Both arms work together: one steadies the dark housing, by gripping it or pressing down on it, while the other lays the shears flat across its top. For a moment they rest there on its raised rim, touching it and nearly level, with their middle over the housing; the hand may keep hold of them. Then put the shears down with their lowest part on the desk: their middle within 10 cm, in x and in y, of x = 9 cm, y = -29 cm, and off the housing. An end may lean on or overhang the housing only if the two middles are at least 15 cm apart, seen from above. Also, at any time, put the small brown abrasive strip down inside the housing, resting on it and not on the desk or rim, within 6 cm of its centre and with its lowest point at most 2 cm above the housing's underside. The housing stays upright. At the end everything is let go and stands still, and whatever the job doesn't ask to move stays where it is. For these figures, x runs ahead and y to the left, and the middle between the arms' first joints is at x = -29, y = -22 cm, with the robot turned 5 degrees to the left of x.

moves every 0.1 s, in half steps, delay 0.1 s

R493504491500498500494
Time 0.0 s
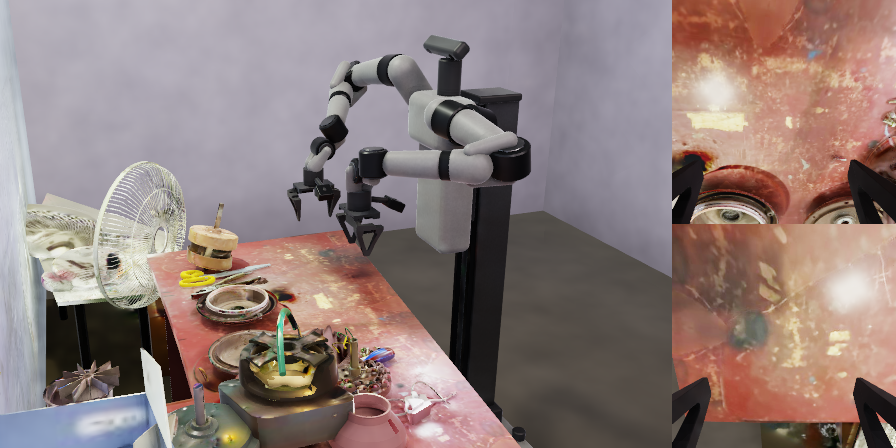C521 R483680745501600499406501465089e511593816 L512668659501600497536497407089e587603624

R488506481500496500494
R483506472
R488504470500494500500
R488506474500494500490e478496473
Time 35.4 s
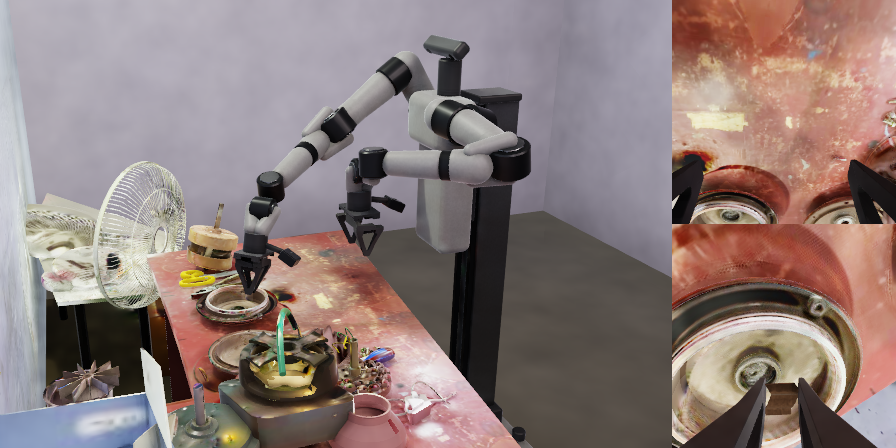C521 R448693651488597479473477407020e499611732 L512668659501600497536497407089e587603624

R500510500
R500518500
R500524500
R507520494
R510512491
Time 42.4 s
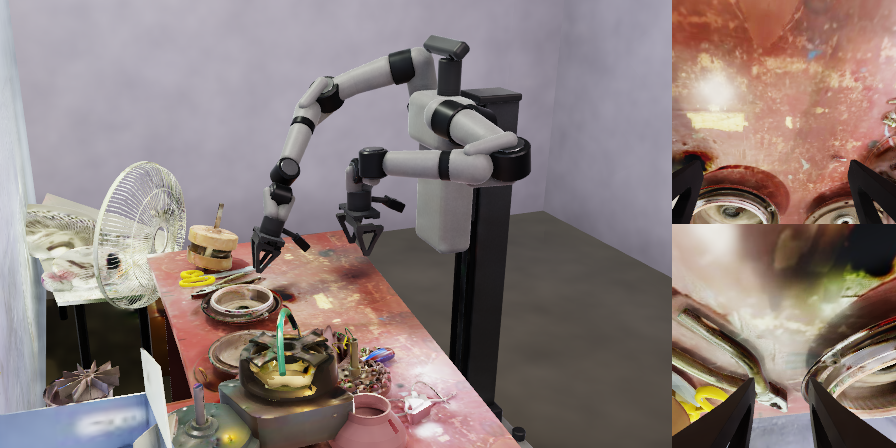C521 R447695690466592481531492405033e492596765 L512668659501600497536497407089e587603624

R499500527498492506500
R495498530498494506500
R495496526498494506500
R495496524500494506500
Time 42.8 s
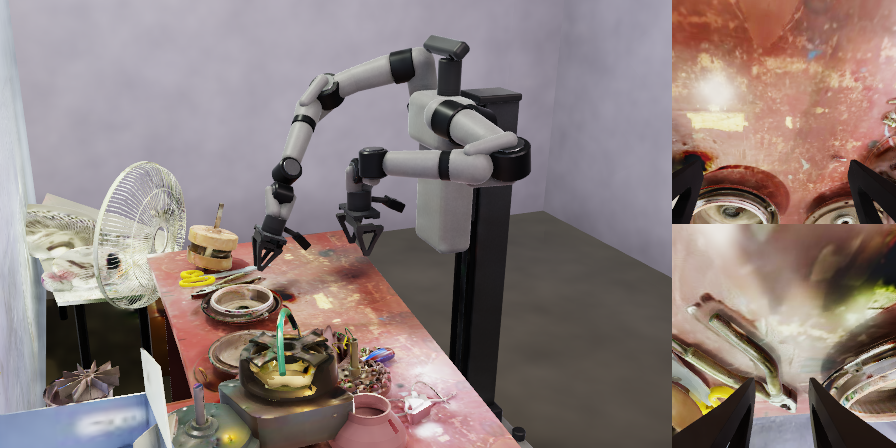C521 R448696695465592480535493406033e492595768 L512668659501600497536497407089e587603624

R497496525500494506500
R499496521499494504500
R496496522499494504500
R497496525498492506500
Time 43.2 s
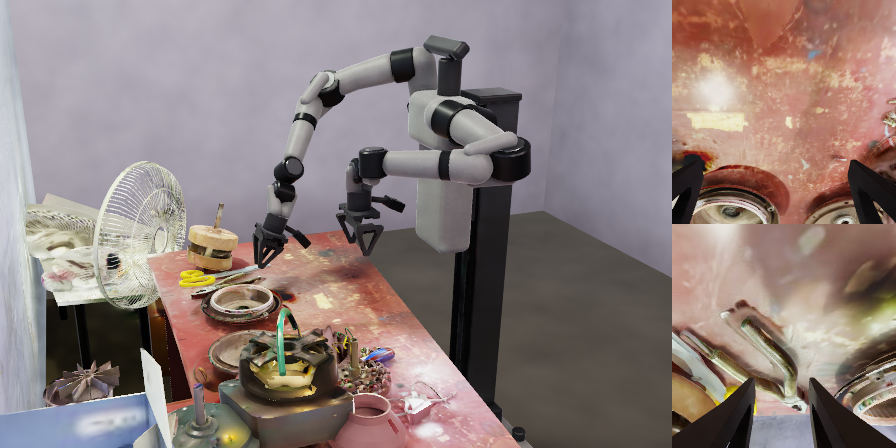C521 R447697701463591480538495408033e493593771 L512668659501600497536497407089e587603624

R501498526498492506500
R499496527499492504500
R497496525499492504500
R497496525500492506500
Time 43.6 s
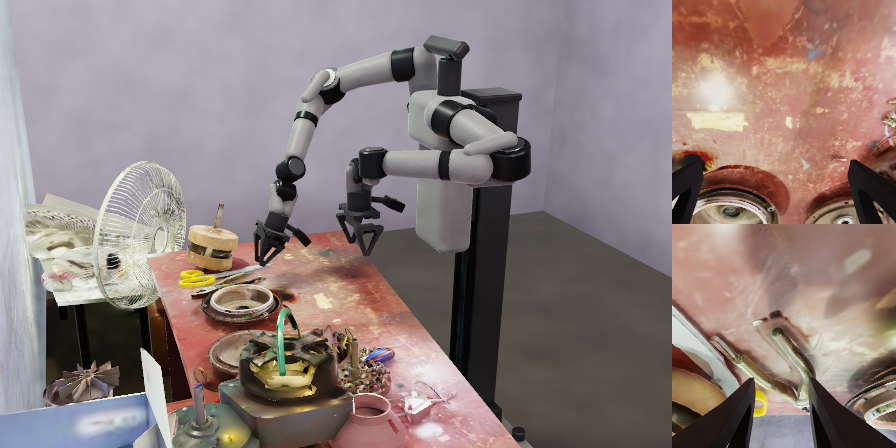C521 R447697706462590479542497409033e493592774 L512668659501600497536497407089e587603624

R501498526500494504500
R499496519499494504500
R497494520496494505500
R499496521498492506500
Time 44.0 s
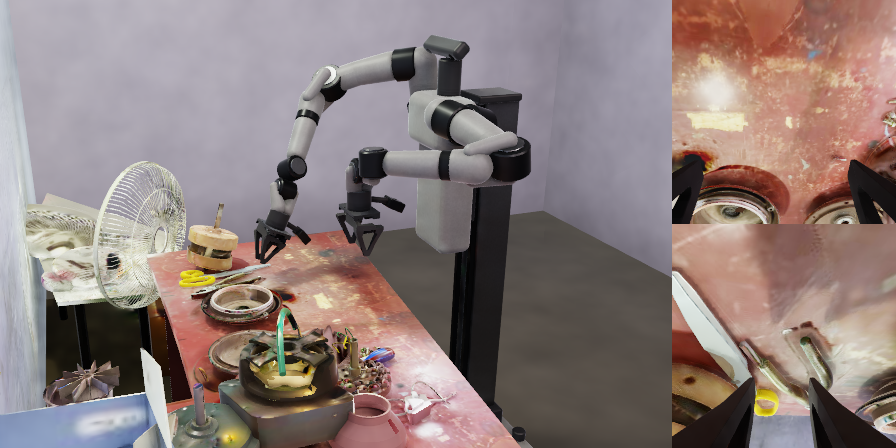C521 R447698712460589479546500411033e494590777 L512668659501600497536497407089e587603624

R500498523499494504500
R499496519499494504500
R501494515499494504500
R501496513497494503500
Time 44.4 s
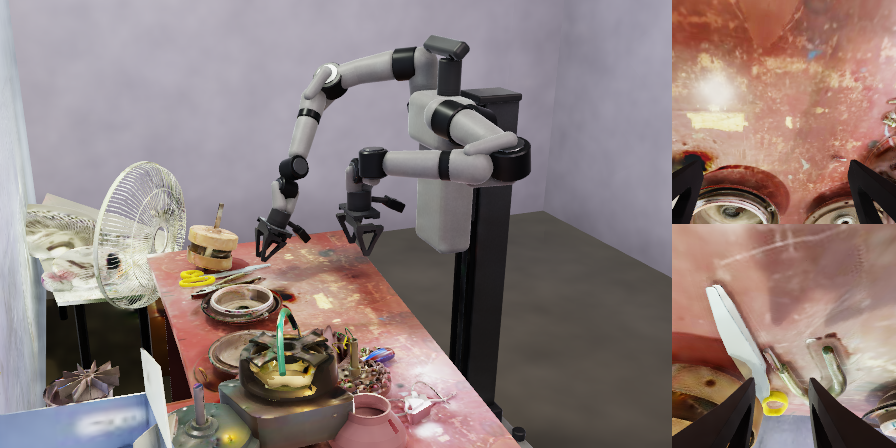C521 R447699717459589479549502413033e495589780 L512668659501600497536497407089e587603624

R498494510497494503500
R500496511
R501496509499496504500
R502496507497494503500
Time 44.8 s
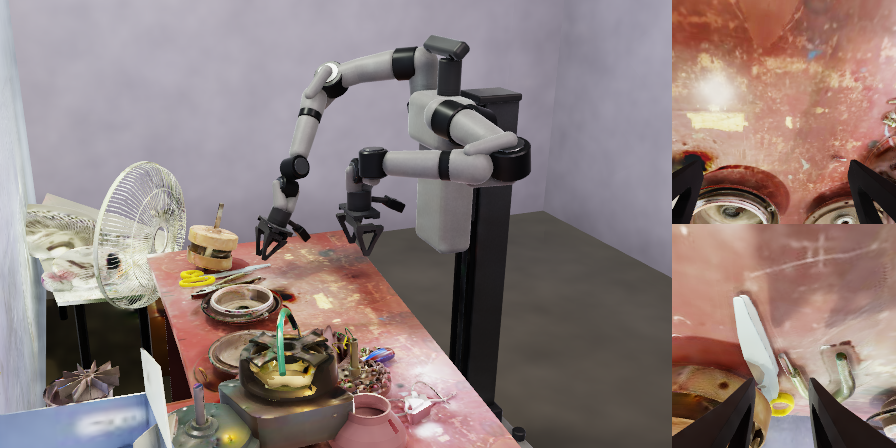C521 R447699720458588478551503414033e495589781 L512668659501600497536497407089e587603624

R502496507
R499494504
R499494502
R502494501499496502500
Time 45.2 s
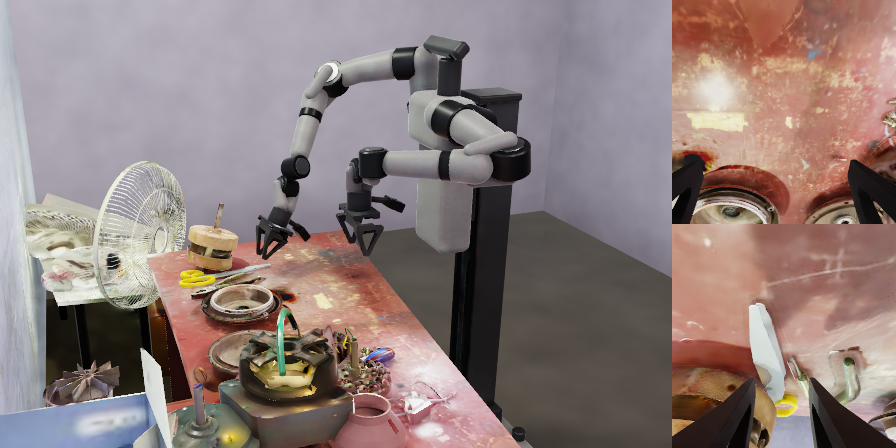C521 R447700723458588478552503414033e496588782 L512668659501600497536497407089e587603624

R500494504
R500494504497496501500e503500514
R500496506497496503500e503500516
R502496507
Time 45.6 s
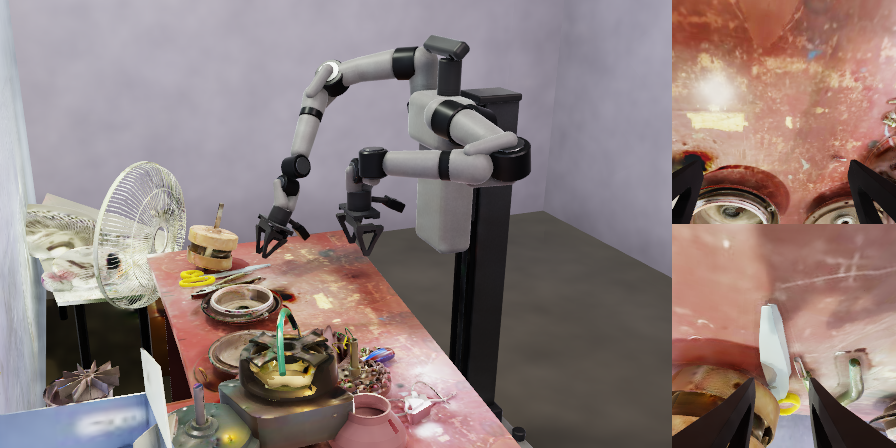C521 R446699725456587478553505415033e496588783 L512668659501600497536497407089e587603624

R508500503498496499500
R508500503
R504500506497494501500
R504498506
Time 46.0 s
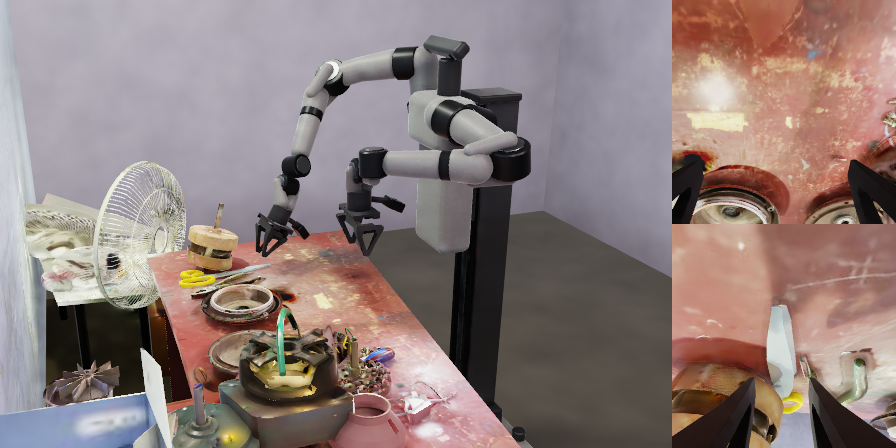C521 R446699726456587477554505416033e496588785 L512668659501600497536497407089e587603624

R504498500
R505496493
R505496493
R505496493
R505498493
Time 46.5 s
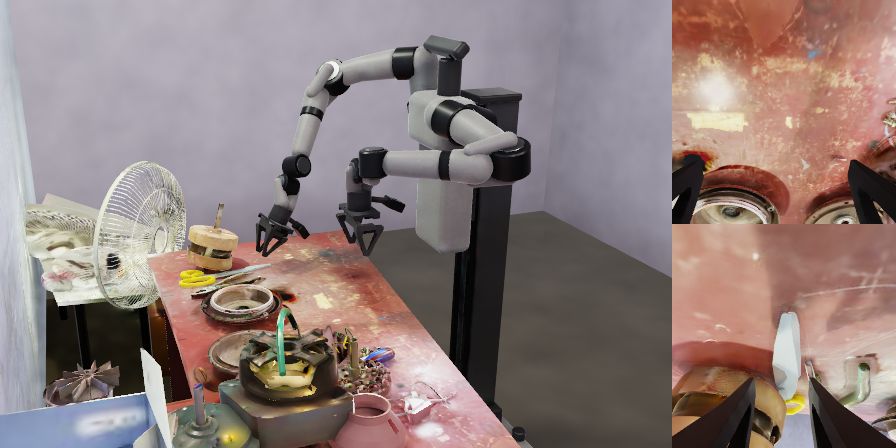C521 R447699727456587477555505416033e497588785 L512668659501600497536497407089e587603624

R501498496
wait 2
R499504497
R494510493
R488514491
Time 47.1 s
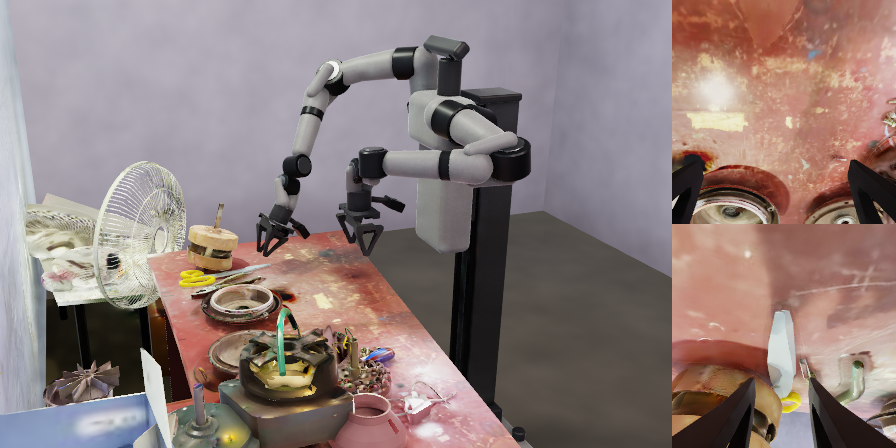C521 R447699726457587475555504417033e497588785 L512668659501600497536497407089e587603624

R488518493
R488514487
R488514487
R487514489
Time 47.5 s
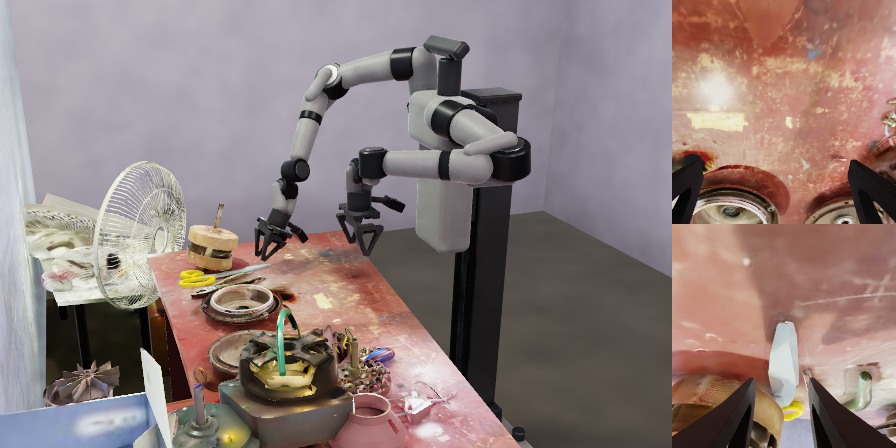C521 R445703726457587476555504417033e496591784 L512668659501600497536497407089e587603624

R489516490
R493512491
R493512491
R490514492
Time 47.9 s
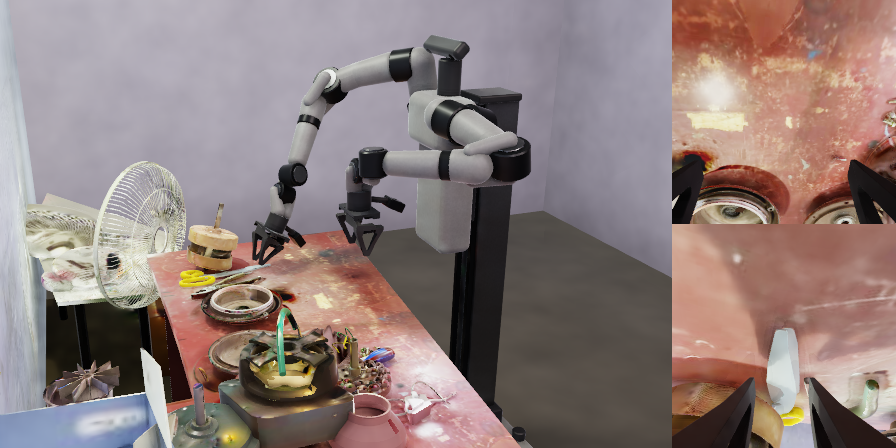C521 R444705725456587476555504417033e495593782 L512668659501600497536497407089e587603624

R488516491
R491516490
R491514490
R493512491
